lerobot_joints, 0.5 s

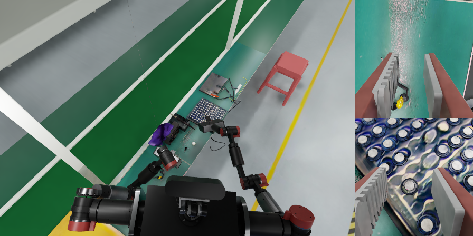R joints 143 -100 -100 -42 8 54 -9, 648 -105 48, 63 24 -74, 36 -93 0, 31. L joints -101 -113 149 -111 11 126 -28, 331 102 106, 18 -9 -98, -43 -90 0, 18. Camera -93 40 1276, 53 3 -85, 8 -100 1
{"right_j1.pos": 143.0, "right_j2.pos": -99.8, "right_j3.pos": -100.0, "right_j4.pos": -42.1, "right_j5.pos": 8.4, "right_j6.pos": 53.6, "right_j7.pos": -8.6, "right_grip.pos": 44, "left_j1.pos": -100.6, "left_j2.pos": -113.0, "left_j3.pos": 148.6, "left_j4.pos": -111.3, "left_j5.pos": 11.5, "left_j6.pos": 126.2, "left_j7.pos": -27.7, "left_grip.pos": 26}

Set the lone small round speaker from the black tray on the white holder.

{"right_j1.pos": 145.0, "right_j2.pos": -100.4, "right_j3.pos": -100.3, "right_j4.pos": -34.0, "right_j5.pos": 8.9, "right_j6.pos": 47.9, "right_j7.pos": -9.7, "right_grip.pos": 38, "left_j1.pos": -100.6, "left_j2.pos": -113.0, "left_j3.pos": 148.5, "left_j4.pos": -111.3, "left_j5.pos": 11.6, "left_j6.pos": 126.2, "left_j7.pos": -27.5, "left_grip.pos": 25}
